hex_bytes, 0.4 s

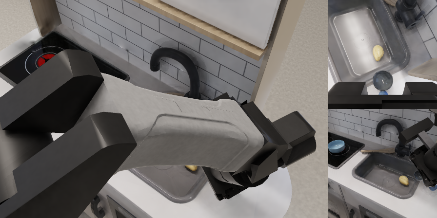R 108 584 272, -12 87 48, 88 -14 46, 15. Camera 677, 0 80 60, 100 0 0

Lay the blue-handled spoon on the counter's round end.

5E98DF7E57CA7F984BFFF
